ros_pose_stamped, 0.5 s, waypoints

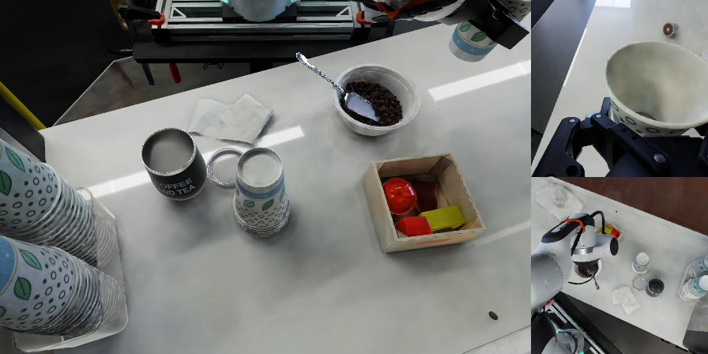R 311 347 197, -34 78 -53, 92 40 1, 77. Camera 745 21 532, -46 -1 -89, 0 100 -2
pose: {position: {x: 0.3108, y: 0.3474, z: 0.1969}, orientation: {x: -0.476, y: -0.733, z: -0.269, w: 0.405}}
gripper: {position: 0.0774}

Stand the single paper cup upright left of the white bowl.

pose: {position: {x: 0.3440, y: 0.4124, z: 0.1156}, orientation: {x: -0.382, y: -0.778, z: -0.218, w: 0.449}}
gripper: {position: 0.0778}
